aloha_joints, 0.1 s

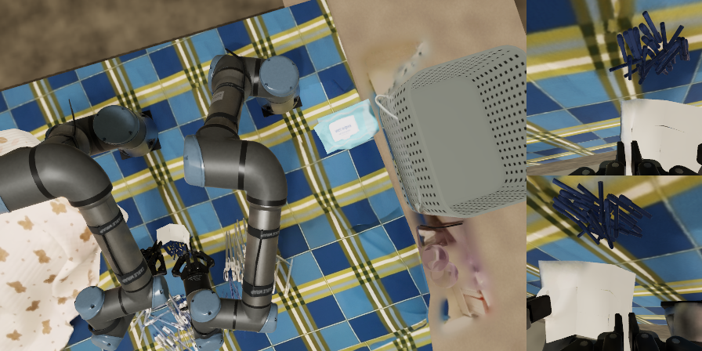R joints -90 -110 -103 -104 120 13, 374 -253 123, -63 50 -59, -52 -84 -16, 9. L joints -112 -133 -65 -121 69 -5, 409 -165 114, -80 -6 -60, -5 -99 16, 8. Camera 333 95 1493, -5 2 -100, 29 96 0
[-1.959, -2.327, -1.141, -2.118, 1.204, -0.090, 0.10, -1.578, -1.923, -1.792, -1.819, 2.093, 0.226, 0.10]

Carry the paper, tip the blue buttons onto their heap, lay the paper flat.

[-1.959, -2.324, -1.143, -2.120, 1.205, -0.091, 0.00, -1.579, -1.922, -1.790, -1.821, 2.094, 0.224, 0.00]
